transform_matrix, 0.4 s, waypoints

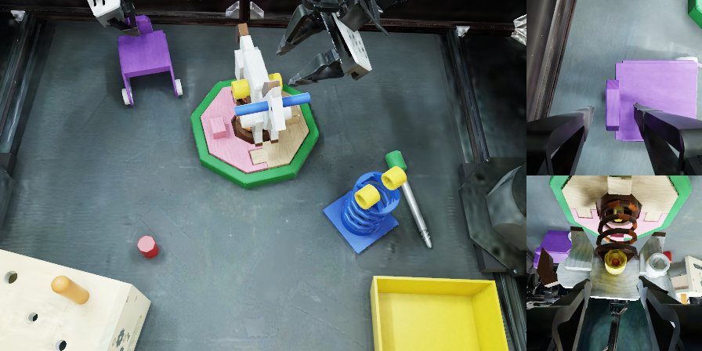R 178 -71 173, -16 71 -68, -96 -27 -6, 50. L 329 198 94, 9 -33 -94, -97 -26 0, 34. Camera -261 -11 699, 44 -4 -90, 1 -100 5
right matrix: 0.232 -0.960 -0.158 0.178 -0.647 -0.273 0.712 -0.071 -0.727 -0.063 -0.684 0.173; gripper: 0.050
left matrix: 0.242 -0.966 0.092 0.329 -0.907 -0.259 -0.333 0.198 0.345 -0.003 -0.939 0.094; gripper: 0.034

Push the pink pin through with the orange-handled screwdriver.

right matrix: 0.210 -0.963 -0.169 0.175 -0.647 -0.267 0.714 -0.050 -0.733 -0.041 -0.679 0.152
left matrix: 0.205 -0.974 0.094 0.315 -0.910 -0.225 -0.348 0.208 0.361 -0.014 -0.933 0.149; gripper: 0.035
